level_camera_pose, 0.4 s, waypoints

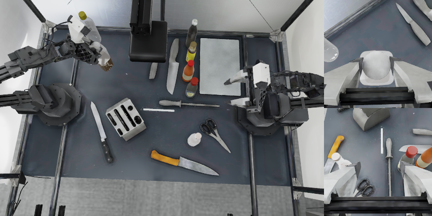R 230 739 257, -81 58 3, 4 0 100, 62. L -269 811 476, 46 71 53, 76 0 -65, 40. Camera 1037, 0 96 26, 100 0 0
R557685314419558503504500600062 L433703369546571553576500435040

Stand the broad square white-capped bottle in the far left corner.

L419705383535572560586500450000
